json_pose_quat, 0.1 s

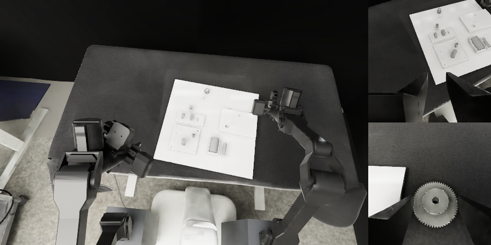R 520 -290 32, 70 -5 -72, -7 -100 0, 53. L 234 206 238, 61 -32 -72, -46 -89 0, 22. Camera 19 55 854, 43 2 -90, 8 -100 2
{"right": {"position": [0.520, -0.290, 0.032], "rotation": [0.014, 0.925, -0.034, 0.377], "gripper": 0.053}, "left": {"position": [0.234, 0.206, 0.238], "rotation": [0.088, 0.902, -0.220, 0.360], "gripper": 0.022}}

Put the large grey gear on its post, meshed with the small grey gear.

{"right": {"position": [0.525, -0.290, 0.025], "rotation": [0.014, 0.925, -0.037, 0.378], "gripper": 0.052}, "left": {"rotation": [0.088, 0.903, -0.219, 0.360]}}
